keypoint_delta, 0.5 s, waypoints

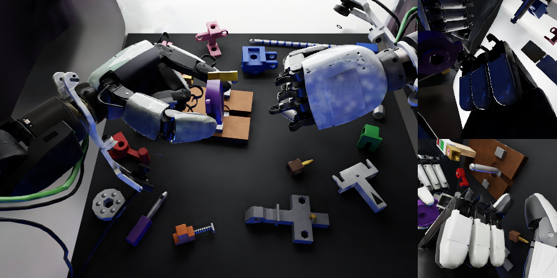R 117 397 349, -22 95 21, 90 12 41, 16, tips 40 93 66, 43 51 71, 23 74 5, 38 72 -9, 49 71 -26. L -4 316 264, 92 -34 -21, 26 11 96, 52, tips 32 -110 76, 33 -32 79, 17 -76 7, 31 -76 -4, 42 -80 -24. Camera 463, -2 83 56, 100 3 0

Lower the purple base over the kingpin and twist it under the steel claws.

R498500500494499497504501501t500499500i500500500 L521521475458438513487440600
